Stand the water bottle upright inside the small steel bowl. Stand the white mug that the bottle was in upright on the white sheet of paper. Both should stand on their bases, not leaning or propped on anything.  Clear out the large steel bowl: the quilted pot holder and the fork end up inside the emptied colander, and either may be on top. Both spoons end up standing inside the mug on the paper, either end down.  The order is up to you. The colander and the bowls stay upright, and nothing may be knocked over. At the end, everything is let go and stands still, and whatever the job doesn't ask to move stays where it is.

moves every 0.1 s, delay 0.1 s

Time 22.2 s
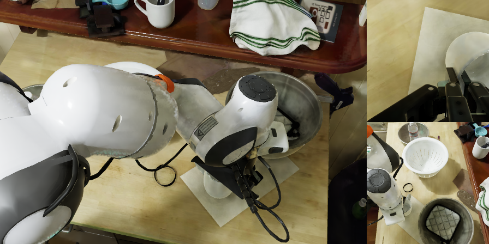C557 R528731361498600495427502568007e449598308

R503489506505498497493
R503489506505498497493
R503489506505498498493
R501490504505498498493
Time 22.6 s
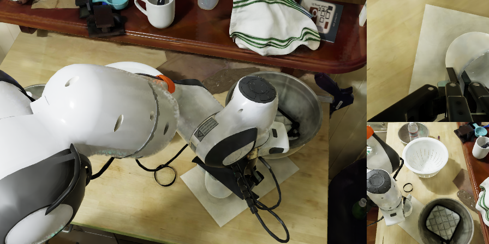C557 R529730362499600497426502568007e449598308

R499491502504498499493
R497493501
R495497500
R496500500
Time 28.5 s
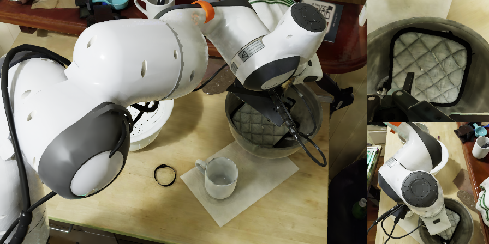C557 R545713407488598513422483560086e461609328

R522524539497498503500
R517520530497499503500
R511513519498499503500
R507508512498500502500
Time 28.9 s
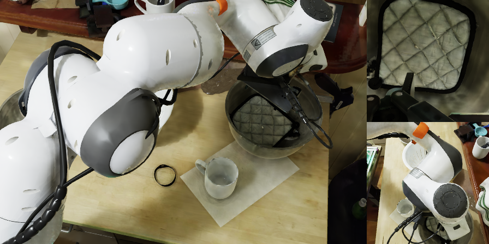C557 R549717415488598512421483559088e466615335

R503505507498500502500
R501504504498500502500
R499504503498500503500
R499505503498500503500
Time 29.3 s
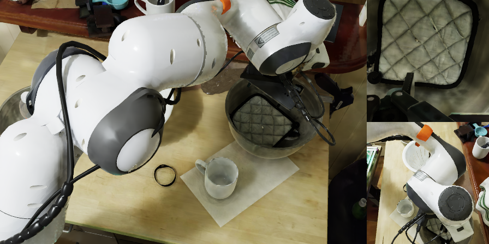C557 R550717416487598512421482559088e468617337

R500505503
R501505503
R500503502
hold
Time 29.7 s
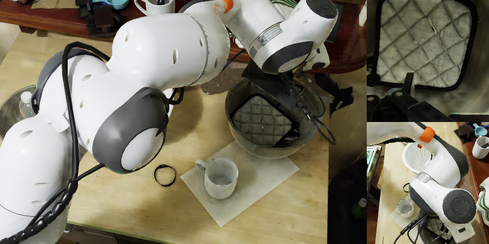C557 R550719417485598511421482559088e469619338

hold
R499498500
R499498499
R499499499
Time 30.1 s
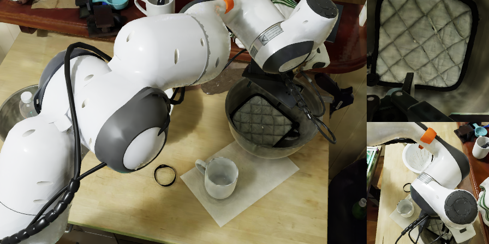C557 R550719417485598511422482559088e469619339

R499499499
R499499499
R499499499
R499499499
R499499499
R497509500
R496519501
R494533503
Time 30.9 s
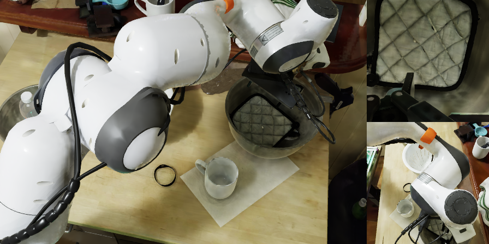C557 R550719417485598511422481560088e469620339

R495545504
R497549505
R498548505
R499540505
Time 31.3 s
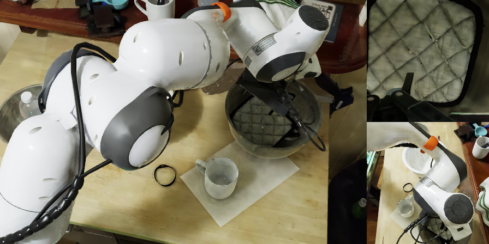C557 R547731418483598510423481561088e470622341

R500532505501499497500
R501525504501499497500
R501521503501498497500
R502519503501498497500
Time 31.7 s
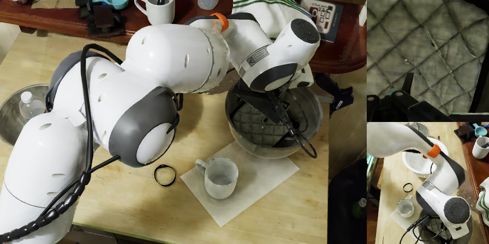C557 R546739419484598510423481561088e472625343

R502518503501498498500
R502514502502498498500
R503511502502498497500
R504508501502498497500
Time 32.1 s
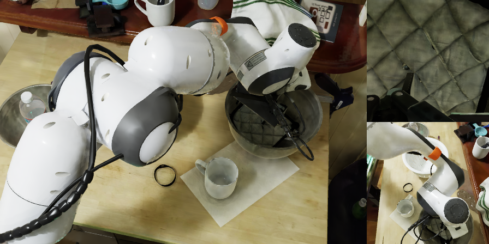C557 R546742419484598510423481561088e472626344

R502507501501498498500
R505507498498498494500
R509507495495498490500
R512507491492498487500
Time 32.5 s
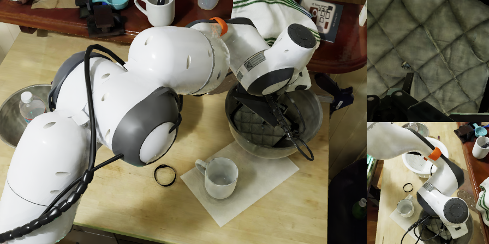C557 R547742419487599509422484561088e471626345

R514508487489500484500
R514505484487505484500
R515502482487509484500
R514492481486510483500
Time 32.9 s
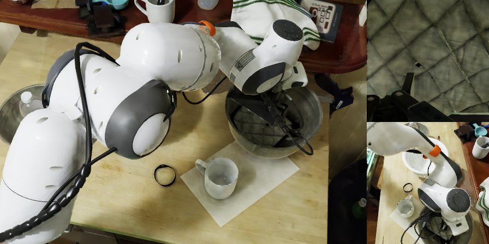C557 R550743416500600498424501565088e467626347

R514484480485510482500
R513475481483508480500
R512469482482506480500
R510466482480504480500
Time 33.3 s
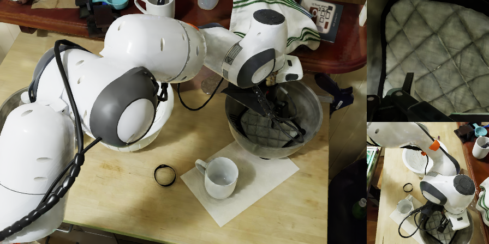C557 R553739412514598485431521569088e462625350

R509463481480502480500
R512461481480501480500
R515460481479501479500
R516461482480501480500
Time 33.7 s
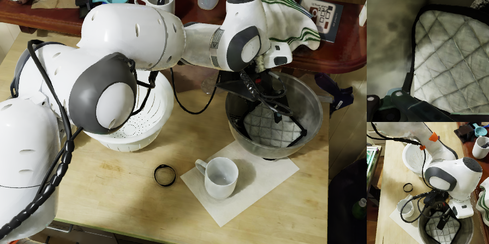C557 R555729407533588465439548563088e454624353

R517463485482501481500
R514474491487500486500
R512483495491500490500
R510489498494500493500
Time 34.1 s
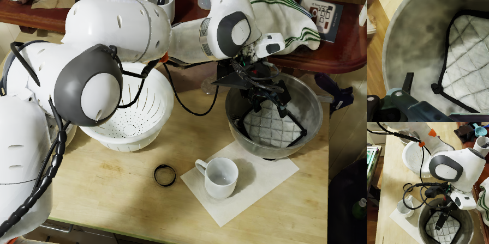C557 R557723404541580456444560557088e451625355

R509491498496500495500
R506492501496500495484
R503494504497500496484
R499497507497500496470
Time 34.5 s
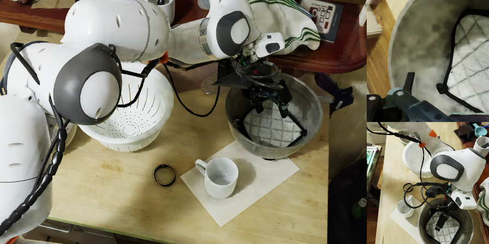C557 R558723404542578455445562556076e450625356

R497499508498500497479
R496500508498500497468
R496501508498500498473
R496501508498500498466
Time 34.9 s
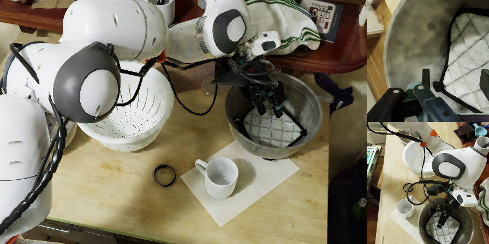C557 R556724406543578454446563556044e450627357

R496502509499500498475
R495502510499500498468
R494503510499500499477
R493503510499500499479
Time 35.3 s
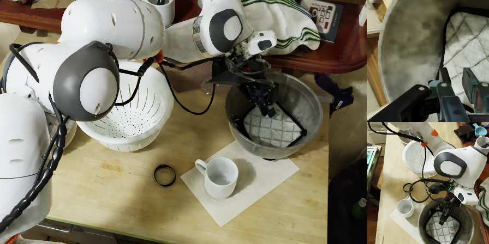C557 R555725408544577454446564555012e449628358

R493504510499500499488
R495502508500500499495
R497501506
R498499504
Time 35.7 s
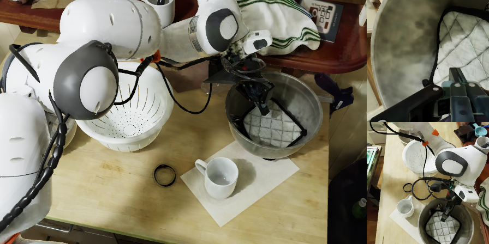C557 R553727409544577454446564555000e448629359

R499498504
R499498504
R499499503
R499499502
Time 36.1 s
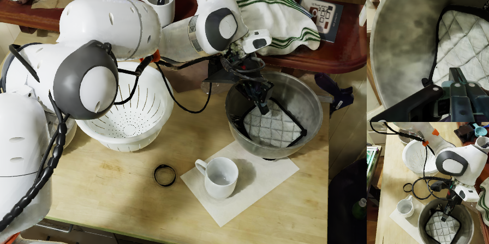C557 R553726410545577454447564555000e448629359

hold
hold
hold
hold
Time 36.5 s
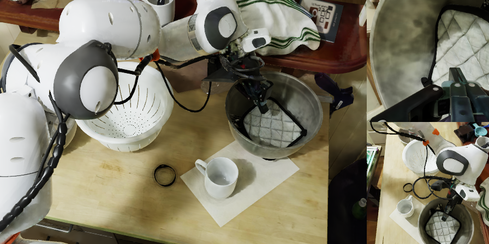C557 R553726411545577454447564555000e448629359

hold
R500498502504500505515
R501496504508499509515
R501495506513498514528
R501492506516496517519
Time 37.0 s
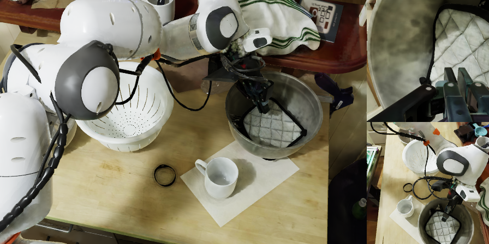C557 R553726411541580456445560558015e450628358

R501489507518495519530
R499488508519495519525
R498488509519494519532
R497489510519494518523
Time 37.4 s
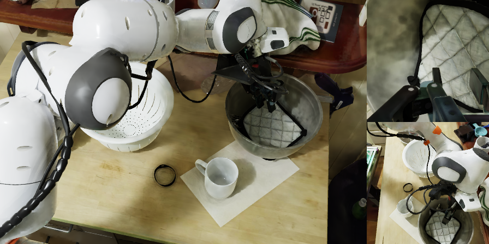C557 R554724413527592470436540566045e456625353

R497489511519494517529
R498490511519494517521
R498490511518494516525
R499490509517494515517
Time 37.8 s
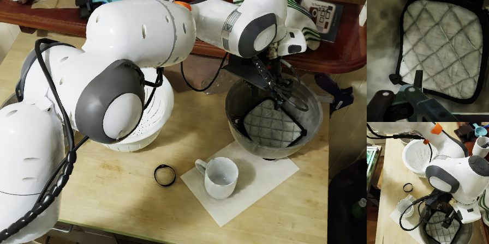C557 R554722416509599488429515569078e461622347

R499491506513495510512
R497493503508496506508
R495494502505497503500
R494495502503497502500
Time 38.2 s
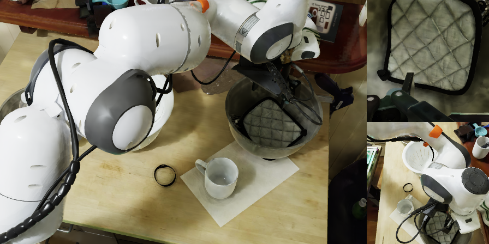C557 R554721417504600495428507569088e464621345

R494496502503497502500
R496496500503497502500
R498496498502498501500
R499497497
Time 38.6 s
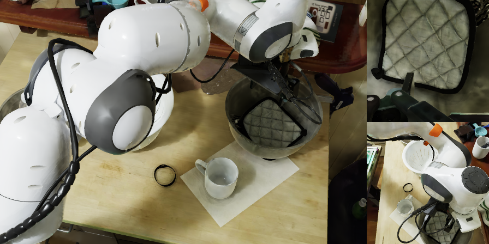C557 R554721418503600496426505567088e464621345

R498499496
R497501497
R498502498
R499502500
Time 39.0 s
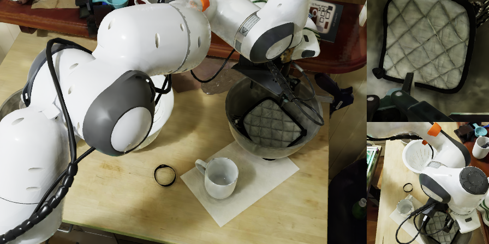C557 R553720417502600497426504567088e464620344

hold
R502500501
R502500501
R502500501
R502500501
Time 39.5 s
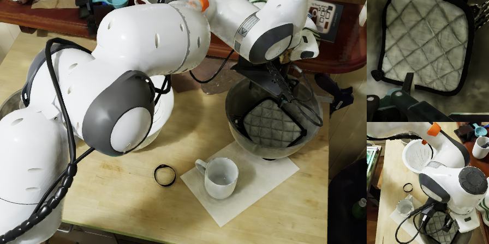C557 R553720417502600497426504567088e464620344

hold
hold
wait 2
R501510500
R501520499500499500500
